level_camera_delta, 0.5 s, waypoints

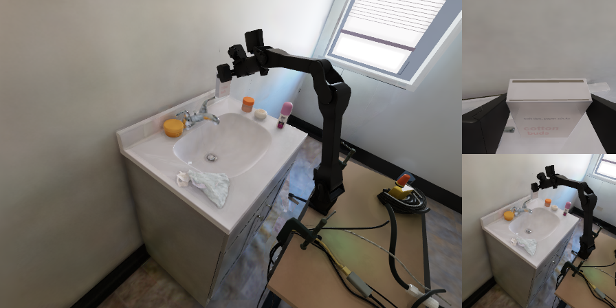R 30 348 884, -60 55 58, 69 0 72, 67. Camera 519, 10 66 74, 99 -15 0

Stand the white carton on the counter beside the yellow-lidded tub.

R509464490501500500497
